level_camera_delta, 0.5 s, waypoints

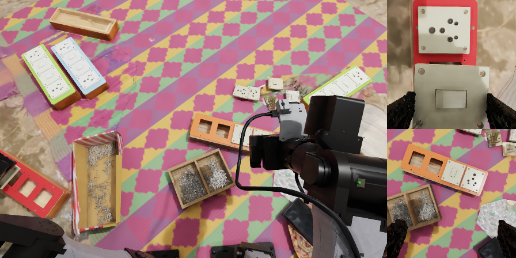R 183 468 142, -4 90 44, 100 1 7, 94. L -591 652 107, -32 93 19, 51 -1 86, 72. Camera 764, 0 93 36, 100 0 0

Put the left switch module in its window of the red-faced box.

R500500500 L486494499502497507489
